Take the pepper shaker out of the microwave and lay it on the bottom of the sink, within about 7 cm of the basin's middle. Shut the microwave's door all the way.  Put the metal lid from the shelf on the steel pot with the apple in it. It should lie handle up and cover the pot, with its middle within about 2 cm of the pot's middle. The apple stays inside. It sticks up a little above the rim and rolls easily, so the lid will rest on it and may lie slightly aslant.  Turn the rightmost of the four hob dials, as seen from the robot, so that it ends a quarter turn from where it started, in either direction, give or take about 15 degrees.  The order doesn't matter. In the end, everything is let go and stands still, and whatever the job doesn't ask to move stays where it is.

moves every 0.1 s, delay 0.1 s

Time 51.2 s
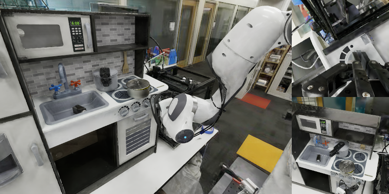C528 R524608435480514597460589479009e592499337

R501499496520503475491
R501499496520503475491
R501499496521503475491
R501499496521502475491
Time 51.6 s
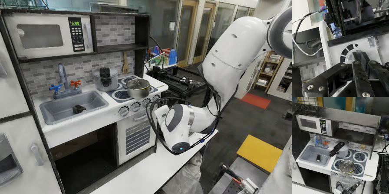C528 R524607435482500598480598497010e586503341

R501500496521502474491
R501500495520502474491
R501500495515502481491
R501501495510502487491
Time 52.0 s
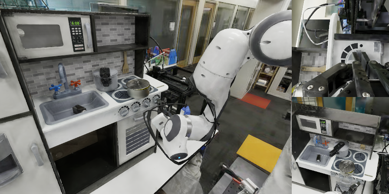C528 R524607435481486597501599515010e580507344

R501501495506501492491
R501501495504501494491
R501501495503501495491
R501501495503501495491
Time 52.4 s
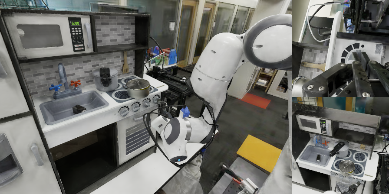C528 R524607435481484597504598517010e578508344

R501502495502501496491
R501502496
R501502496
R501502495501500499514
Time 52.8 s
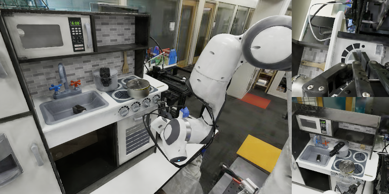C528 R524607435481482597506598519010e577509345

R502502495501500499509
R505502490500500499526
R510500487501501500517
R517497484501501500532
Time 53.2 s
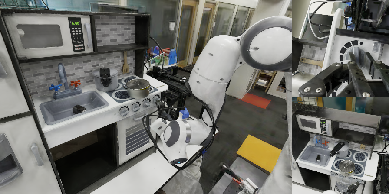C528 R524608433479483596508598519031e576509344

R521495483500502501523
R521495483500502502515
R520492484500502503506
R518490486500502504500
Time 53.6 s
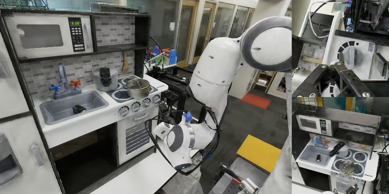C528 R527610429479482596510597520054e576509343

R517489488500502504500
R516489489499502504500
R516490490499502504500
R515490490499502504500
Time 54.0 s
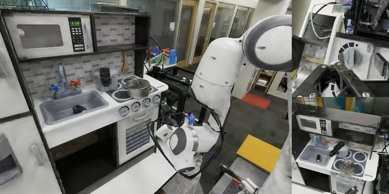C528 R530610426479482596510597520054e577508342

R515490491500502504500
R512490493500502504500
R511490495500502504500
R509490497500502504500
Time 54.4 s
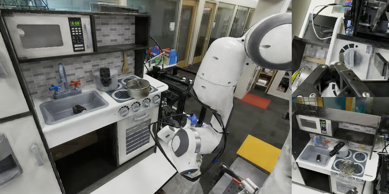C528 R531610424479482596511597520054e577508341

R509490498500502504500
R509490499500502504500
R509491499500502504500
R507492499499501503500
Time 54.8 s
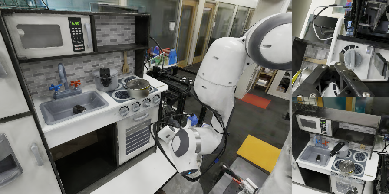C528 R532609424480482596509597520054e578507341

R505494499
R503497500
R502500501
R501503502
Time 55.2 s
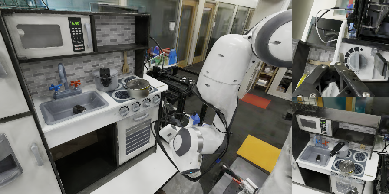C528 R533606423481481596507598521054e579506340

R500504502
R499504502
R498504501
R498502501
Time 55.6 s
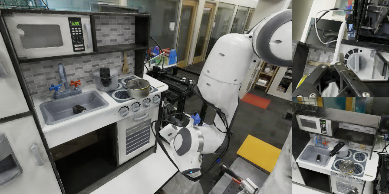C528 R534607423481482597508598519054e580506340

R498501501
R498501501
R498500501
R498500501
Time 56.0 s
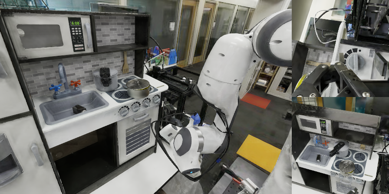C528 R534607423481483597508598519054e580506340

R498500501
R498500501
R498501501
hold
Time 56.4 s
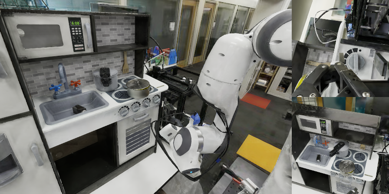C528 R534607423481482597507598519054e580506340

hold
hold
hold
hold
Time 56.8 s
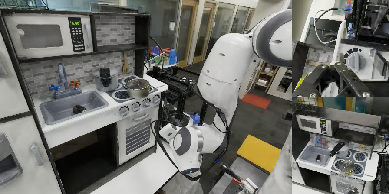C528 R534607423481482597507598519054e580506340

hold
hold
hold
hold
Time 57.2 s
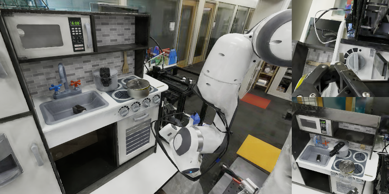C528 R534607423481483597507598519054e580506340

done
